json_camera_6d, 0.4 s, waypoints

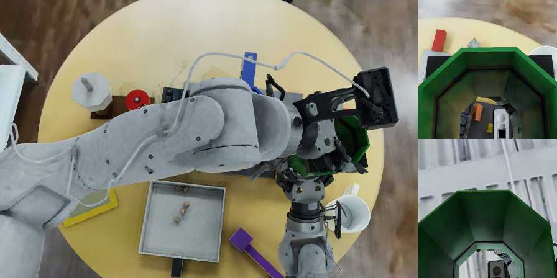R 193 14 677, -6 -98 -17, -99 7 -9, 99. L 225 -8 520, 85 3 52, 10 97 -22, 101. Camera 918, 0 -31 -95
{"right": {"position": [0.193, 0.014, 0.677], "rotation": [-0.099, -0.160, 0.982, -0.993, 0.073, -0.088], "gripper": 0.099}, "left": {"position": [0.225, -0.008, 0.520], "rotation": [0.510, -0.237, -0.827, 0.101, 0.971, -0.216], "gripper": 0.101}}

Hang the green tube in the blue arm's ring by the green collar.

{"right": {"position": [0.193, 0.014, 0.676], "rotation": [-0.099, -0.161, 0.982, -0.993, 0.072, -0.088], "gripper": 0.120}, "left": {"position": [0.225, -0.007, 0.521], "rotation": [0.510, -0.237, -0.827, 0.101, 0.971, -0.216], "gripper": 0.059}}
